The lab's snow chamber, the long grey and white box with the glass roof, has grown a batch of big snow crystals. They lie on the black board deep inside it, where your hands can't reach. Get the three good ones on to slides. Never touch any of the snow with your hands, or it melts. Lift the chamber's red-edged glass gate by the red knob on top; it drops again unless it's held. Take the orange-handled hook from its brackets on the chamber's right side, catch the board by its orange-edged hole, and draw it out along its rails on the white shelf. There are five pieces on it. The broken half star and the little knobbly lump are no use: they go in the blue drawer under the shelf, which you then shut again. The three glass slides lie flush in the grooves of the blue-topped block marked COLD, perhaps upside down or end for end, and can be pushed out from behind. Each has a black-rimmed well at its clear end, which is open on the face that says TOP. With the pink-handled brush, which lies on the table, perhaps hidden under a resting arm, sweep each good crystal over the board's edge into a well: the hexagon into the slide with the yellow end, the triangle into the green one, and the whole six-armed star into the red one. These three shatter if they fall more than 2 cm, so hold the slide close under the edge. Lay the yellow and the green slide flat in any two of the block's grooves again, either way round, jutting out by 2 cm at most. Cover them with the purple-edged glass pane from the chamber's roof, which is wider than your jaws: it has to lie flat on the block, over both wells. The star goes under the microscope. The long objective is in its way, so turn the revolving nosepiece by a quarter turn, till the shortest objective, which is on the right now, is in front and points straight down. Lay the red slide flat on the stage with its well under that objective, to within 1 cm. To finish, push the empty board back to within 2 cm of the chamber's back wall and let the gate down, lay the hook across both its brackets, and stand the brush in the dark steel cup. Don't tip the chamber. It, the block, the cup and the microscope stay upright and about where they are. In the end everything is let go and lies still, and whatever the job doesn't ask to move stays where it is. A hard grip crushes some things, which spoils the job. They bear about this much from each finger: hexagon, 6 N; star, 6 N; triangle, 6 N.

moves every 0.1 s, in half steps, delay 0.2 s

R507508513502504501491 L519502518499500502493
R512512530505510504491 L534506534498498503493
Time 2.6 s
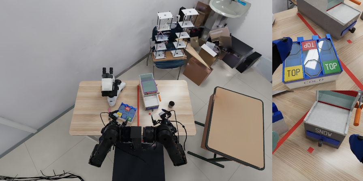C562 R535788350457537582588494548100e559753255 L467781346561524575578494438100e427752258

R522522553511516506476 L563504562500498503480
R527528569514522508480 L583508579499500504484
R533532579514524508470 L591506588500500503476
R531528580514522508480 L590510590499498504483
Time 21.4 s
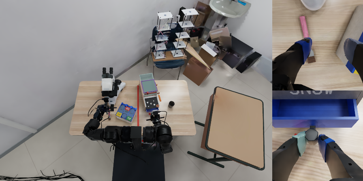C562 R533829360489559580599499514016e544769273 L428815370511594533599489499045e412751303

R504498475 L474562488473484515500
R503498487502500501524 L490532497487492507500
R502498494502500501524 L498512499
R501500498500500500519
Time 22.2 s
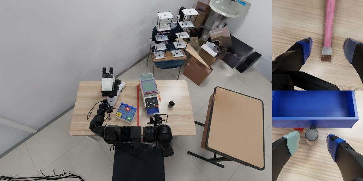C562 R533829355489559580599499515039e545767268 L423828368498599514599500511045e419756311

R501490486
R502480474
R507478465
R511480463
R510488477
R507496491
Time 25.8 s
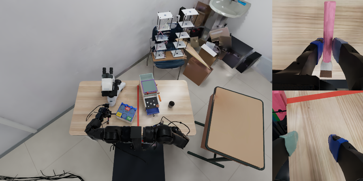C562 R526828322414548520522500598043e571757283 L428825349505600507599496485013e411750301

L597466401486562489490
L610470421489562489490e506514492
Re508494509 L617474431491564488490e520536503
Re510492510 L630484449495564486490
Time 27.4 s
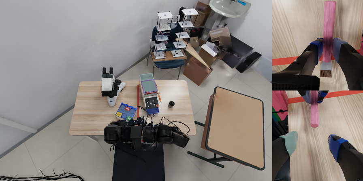C562 R526828322414548519522500598043e572756285 L508835328513599499476502403012e450770314

L498510493
hold
hold
hold
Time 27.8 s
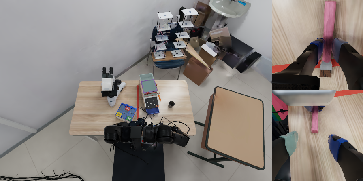C562 R526828322414548519521500598043e572756286 L508838326513599497477500403012e452771311

hold
hold
hold
hold
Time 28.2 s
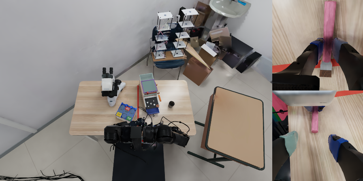C562 R526828322414548519522500598043e572756286 L508838326513599497477500403012e452771311

L500500500500500500529
L500500500500500500529
L500500500500500500522
L500500500500500500505
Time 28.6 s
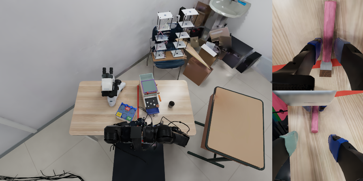C562 R526828322414548519522500598043e572756286 L508838326513599497477500403035e452771311

hold
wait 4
L497480500
L496460502
L487434513507490491500
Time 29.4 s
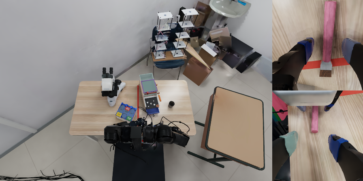C562 R526828322414548519522500598043e572756286 L508837326512599497477500403040e450771311

L471424528515482484500
L454424543524470476492
L449428549530462468492e408484452
L442434551533458465490e409476442
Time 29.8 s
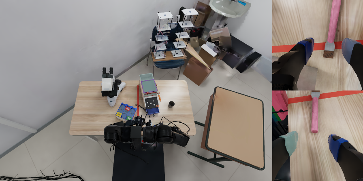C562 R526828322414548519522500598043e572756286 L503823331522597508490511401037e441769308

L441436550530458465494
L435440554530458465491
L433442557531458466494
L429448556530458468491
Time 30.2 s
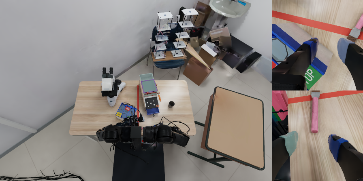C562 R526828322414548519522500598043e572756286 L491811343539584538525530408025e424764298

L429452556530458468493
L423456557530456468491
L421460555530456468494
L416466559529458469494
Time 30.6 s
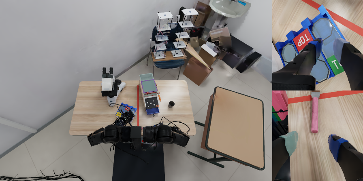C562 R526828322414548519522500598043e572756286 L478800355541562567559538429014e415756290

L415470561528458471500
L412470561528456471491e517514468
L413470559529456469493e529528469
L413472559529454466500
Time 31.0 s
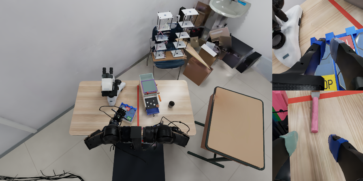C562 R526828322414548519522500598043e572756286 L462792368529537588584534458000e414754285

L412474561529454466500
L414472562530456468500
L412468564532456469500
L429474552524464476500
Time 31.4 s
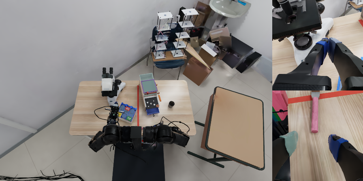C562 R526828322414548519522500598043e572756286 L445786380506513599599515492000e421761283

L449480539518472481500
L474488520510486490500e527518511
L491494508505496496500e514508501
hold
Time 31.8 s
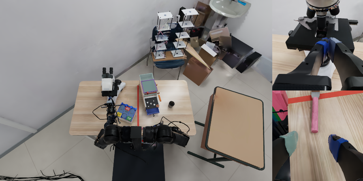C562 R526828322414548519522500598043e572756286 L435782388487500599599501513000e427766286

hold
hold
hold
R485500503 L502504517496500499500
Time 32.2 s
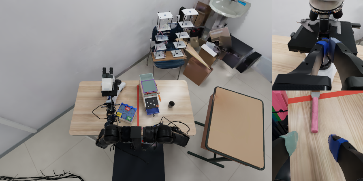C562 R526828322414548519522500598043e572756286 L434782388487499599599501513000e429768288

R468500508 L504508534493498499500
R440498512 L511512561488496499500
R422500515 L517520576484496498500
R428502515 L512512575488498499500
R445506513 L504508566494498501500
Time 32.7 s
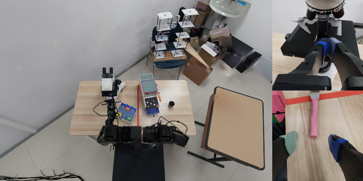C562 R518830324416550518521500598043e571758286 L435784399485507599599500515000e431769295

R471504511 L497506556
R488500506 L498504552
L492502524500504500500
L487500500500508500500
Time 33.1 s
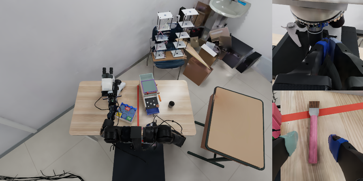C562 R511830326414548519522500598043e567761286 L435786410484510598599500516000e434768305

L480502487499508502500
Re505494509 L475500486499508502500
Re507494511 L472498491500506500500
L465498493500506503500
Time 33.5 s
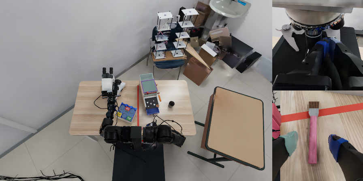C562 R511830326414547519522500598043e567761287 L435786410493510599600499507000e433767307

L458498498500504503500
L453500499500502503500
L449500504500500503500
L447498507499500504500
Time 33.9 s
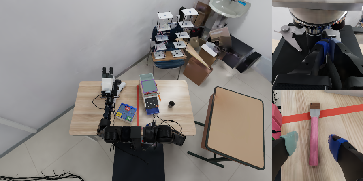C562 R511830325414548519521500598043e568760288 L434786409502510599600499498000e429766306

L454494507499494504500
L464492505500490503500
L472492504502492501500
L478492503502494501500
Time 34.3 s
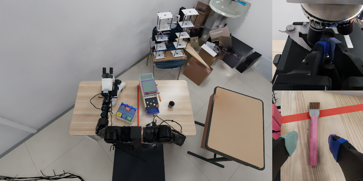C562 R511830326414548519521500598043e568760288 L430787409504511599600500496000e428765306

L480492502502494501500
L483492502502494501500
L488492503
L493494502
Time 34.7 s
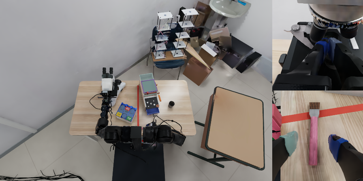C562 R511830326414548519521500598043e568760288 L428787410502511599600500498000e427764307

L499496502
hold
hold
hold
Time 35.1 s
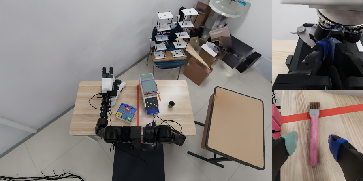C562 R511830326414548519522500598043e568760288 L426786410501511599600500499000e427764306

hold
R490506503 L504498482
R481512505 L505498468
R467522507 L509506456
R454526507499502502500 L516512454
R457526507 L526510470497498500500
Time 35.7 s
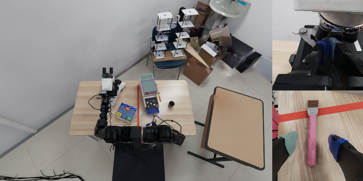C562 R509833327415549519522500598043e566762289 L426785406500509600600500500000e426765303

R461522508 L533508487497494500500
R478514506502498501482 L552506498497490500500
R488504503502498501482 L570508498497488498500
R497500500500500500464 L568510497497490498500
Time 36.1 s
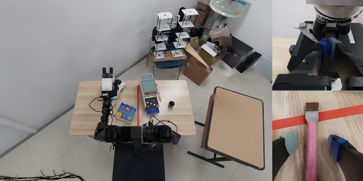C562 R503837328415549520523500597036e560766291 L430784402493509599600502507000e427766299

R498500499500500500473 L552506498498492499500
R498500499500500500487 L529506518
R496498499499500502488 L516506535
R497484500499500502488 L505508542
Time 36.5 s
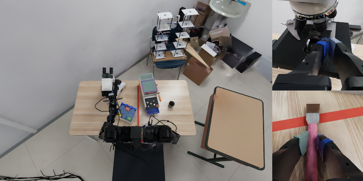C562 R503837328415549520523500597012e560766291 L439784403486508599599500514000e433769301

R498472499 L508512539
R508446509495508496490 L497512523
R521432519489516489490 L479508507
R532414537481530482490 L478510498
